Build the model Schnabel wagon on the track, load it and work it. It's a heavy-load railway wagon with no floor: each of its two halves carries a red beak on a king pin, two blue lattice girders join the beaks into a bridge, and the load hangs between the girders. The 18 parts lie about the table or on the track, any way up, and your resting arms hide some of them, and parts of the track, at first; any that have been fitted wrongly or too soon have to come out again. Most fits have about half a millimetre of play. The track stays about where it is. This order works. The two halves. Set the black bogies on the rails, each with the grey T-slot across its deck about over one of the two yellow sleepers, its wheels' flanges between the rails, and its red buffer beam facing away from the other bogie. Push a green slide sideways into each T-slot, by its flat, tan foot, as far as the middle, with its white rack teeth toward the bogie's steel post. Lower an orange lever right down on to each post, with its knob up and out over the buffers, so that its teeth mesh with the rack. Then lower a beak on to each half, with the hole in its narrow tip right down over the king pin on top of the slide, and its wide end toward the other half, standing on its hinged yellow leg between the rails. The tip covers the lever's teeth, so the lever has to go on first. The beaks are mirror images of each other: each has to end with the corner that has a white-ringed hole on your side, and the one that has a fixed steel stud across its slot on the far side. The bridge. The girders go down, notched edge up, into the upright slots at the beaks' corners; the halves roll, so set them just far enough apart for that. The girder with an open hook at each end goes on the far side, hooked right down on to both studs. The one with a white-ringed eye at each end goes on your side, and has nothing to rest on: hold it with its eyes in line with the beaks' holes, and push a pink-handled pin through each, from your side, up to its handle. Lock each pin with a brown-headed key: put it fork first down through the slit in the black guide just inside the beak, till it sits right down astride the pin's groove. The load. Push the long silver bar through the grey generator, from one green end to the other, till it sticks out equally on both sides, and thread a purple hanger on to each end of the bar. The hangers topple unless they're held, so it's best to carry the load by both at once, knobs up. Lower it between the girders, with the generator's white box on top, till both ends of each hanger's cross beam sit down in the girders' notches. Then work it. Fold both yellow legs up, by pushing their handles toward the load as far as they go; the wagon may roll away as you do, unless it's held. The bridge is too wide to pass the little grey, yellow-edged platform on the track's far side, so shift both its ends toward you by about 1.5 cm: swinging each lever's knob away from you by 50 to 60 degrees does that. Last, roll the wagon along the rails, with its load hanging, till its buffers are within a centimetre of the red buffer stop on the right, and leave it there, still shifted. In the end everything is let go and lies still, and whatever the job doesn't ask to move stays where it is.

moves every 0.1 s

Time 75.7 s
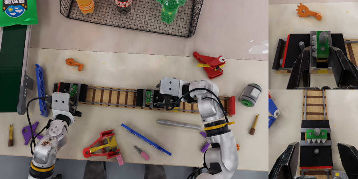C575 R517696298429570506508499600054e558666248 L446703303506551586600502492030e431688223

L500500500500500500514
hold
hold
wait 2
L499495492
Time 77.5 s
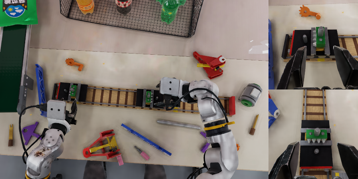C575 R517696298429570506508499600054e558666248 L445696296506551586600502492035e431688222

L505484506498502499491
L514483515494506498495
L520490521488509498500e505487553
L526501530481511501500e504474562
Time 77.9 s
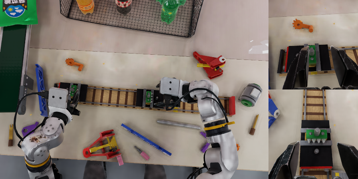C575 R517696298429570506508499600054e558666248 L449689301511553584599499487029e433686234

L530511534475514505500
L517517538474510512500
L499523537473505518500
L480528532479498520500
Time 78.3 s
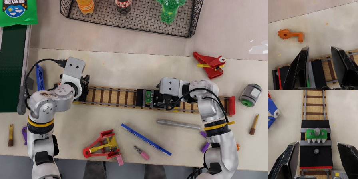C575 R517696298429570506508499600054e558666248 L457691317513576563596507472029e435670256

L471532526485493518500
L475531519493494512500
L482526516497495508500e502489506
L488518512500497504500e501493503
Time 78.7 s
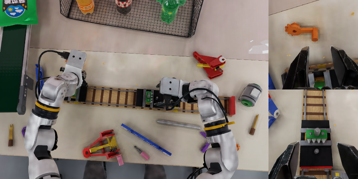C575 R517696298429570506508499600054e558666248 L451702322499584554595517475029e436663260

L494512509
L498504506
L498499505
L498496504
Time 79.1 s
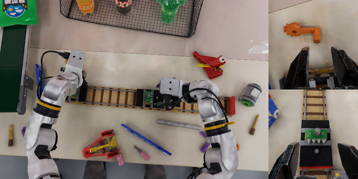C575 R517696298429570506508499600054e558666248 L450706323498584554596518476029e437662261

L498495504
L498495504
L498496504
L499496503
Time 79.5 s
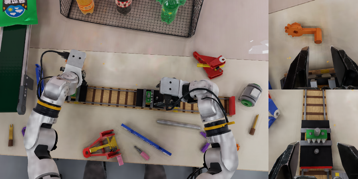C575 R517696298429570506508499600054e558666248 L449705324497584555596518477029e437662261

L500496503
L500497502
L500498501
hold
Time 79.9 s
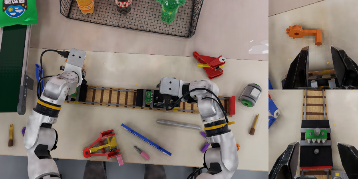C575 R517696298429570506508499600054e558666248 L449705324497583555596518477029e437662261

hold
L499511505501501499500
L498520509
L496520508502501499500
L497515505
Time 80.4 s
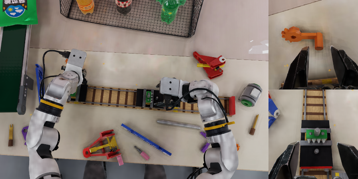C575 R517696298429570506508499600054e558666248 L449709327499582557596517476029e438663261

L499509505
L498510505
L499509506
L498506504
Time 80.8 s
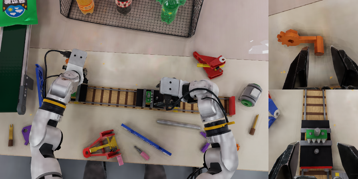C575 R517696298429570506508499600054e558666248 L449712328500582557596517476029e440663262

L498503501
L499501500499500501471
L499501500499500501471
L498501499499500501485
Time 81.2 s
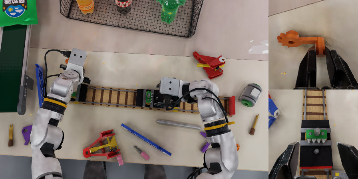C575 R517696298429570506508499600054e558666248 L449713329499582557596517477012e441663262

L499501499500500501489
L500501499500500501488
L500501499500500500488
L500489499
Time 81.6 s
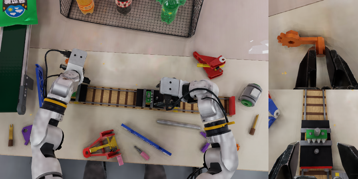C575 R517696298429570506508499600054e558666248 L449712329499582557595518476012e440663262

L501476499
L501479500
L503488501
L502496501
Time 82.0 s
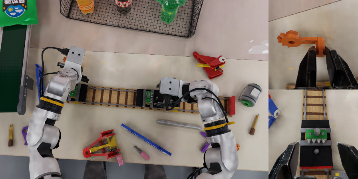C575 R517696298429570506508499600054e558666248 L448708328498582557595518476012e439661262

L502497501
L501497501
L501497502
L501498501
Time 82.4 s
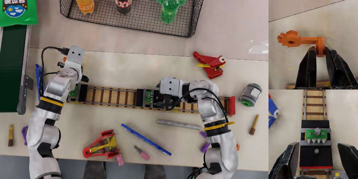C575 R517696298429570506508499600054e558666248 L449707328499582557595518476012e439661262

hold
hold
hold
hold
L499488501
